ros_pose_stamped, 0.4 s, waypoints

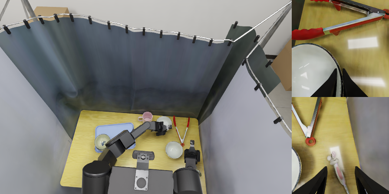R 290 -341 104, 57 -30 -76, -14 -95 28, 45. L 461 -154 53, 22 -60 -77, -97 -8 -22, 9. Camera -137 -8 1357, 57 2 -82, 7 -100 2
right_pose: {position: {x: 0.2900, y: -0.3415, z: 0.1038}, orientation: {x: 0.938, y: -0.022, z: 0.310, w: 0.154}}
right_gripper: {position: 0.0449}
left_pose: {position: {x: 0.4610, y: -0.1541, z: 0.0533}, orientation: {x: 0.666, y: -0.664, z: 0.309, w: 0.144}}
left_gripper: {position: 0.0091}

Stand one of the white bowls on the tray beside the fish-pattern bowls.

right_pose: {position: {x: 0.2901, y: -0.3412, z: 0.1039}, orientation: {x: 0.938, y: -0.023, z: 0.311, w: 0.154}}
right_gripper: {position: 0.0445}
left_pose: {position: {x: 0.4628, y: -0.1555, z: 0.0743}, orientation: {x: 0.661, y: -0.663, z: 0.319, w: 0.149}}
left_gripper: {position: 0.0000}
